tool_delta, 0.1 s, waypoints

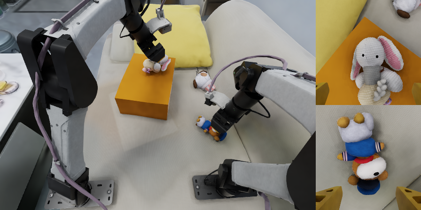R 245 484 269, -8 99 6, 72 2 69, 58. L -13 343 508, 40 86 33, 50 9 -86, 90. Camera 559, 1 82 58, 100 -1 0

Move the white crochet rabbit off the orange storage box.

R503500494499502501501 L501500500501500499499
